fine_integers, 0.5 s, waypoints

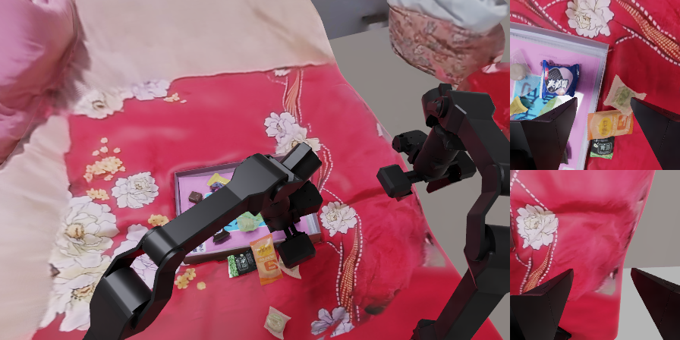R 321 -402 108, -3 0 -100, 14 -99 -1, 69. L 290 -121 77, 6 -24 -97, -97 -23 0, 64. Camera -57 -3 803, 57 -9 -82, -15 -99 0
32137,-40176,10831,-31287,-2161,489,6938,29000,-12082,7661,23330,-18416,2972,6448

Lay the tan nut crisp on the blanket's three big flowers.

32151,-40164,10848,-31290,-2167,468,7040,24202,-12152,7060,16039,-26604,1800,6589
